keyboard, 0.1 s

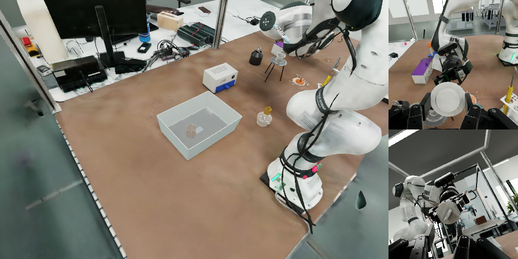R 596 497 1083, -68 -43 -59, -73 34 59, 37. L 534 458 1030, 69 42 60, 63 8 -78, 55. Camera 788, 5 76 65, 100 -7 0

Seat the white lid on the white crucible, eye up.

R> a2 r1 s2 k1 q1 l1 L> i1 e1 j1 x40
